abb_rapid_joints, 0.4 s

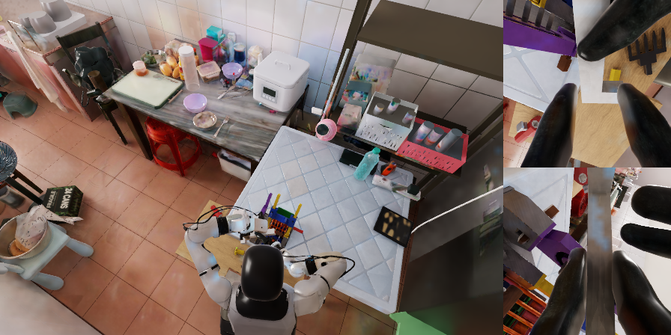R joints -67 -50 99 -42 -47 55 6, 263 21 138, 67 69 -28, -1 39 92, 18. L joints -118 57 -93 -16 -61 65 -47, 257 61 154, 2 -17 -98, -100 -3 -1, 33. Camera -139 36 1199, 57 3 -82, 8 -100 2
T_ROB_R: MoveAbsJ [-67.3,-50.2,98.8,-42.3,-47.0,54.8,6.5], vmax, fine, tool0;
T_ROB_R: g_MoveTo 18.1;
T_ROB_L: MoveAbsJ [-118.2,57.1,-92.6,-16.2,-60.9,65.3,-46.5], vmax, fine, tool0;
T_ROB_L: g_MoveTo 32.8;

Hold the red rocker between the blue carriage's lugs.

T_ROB_R: MoveAbsJ [-67.3,-50.2,98.9,-42.4,-47.2,54.8,6.5], vmax, fine, tool0;
T_ROB_R: g_MoveTo 0.0;
T_ROB_L: MoveAbsJ [-113.5,73.3,-93.1,-17.0,-58.1,57.1,-46.0], vmax, fine, tool0;
T_ROB_L: g_MoveTo 33.5;
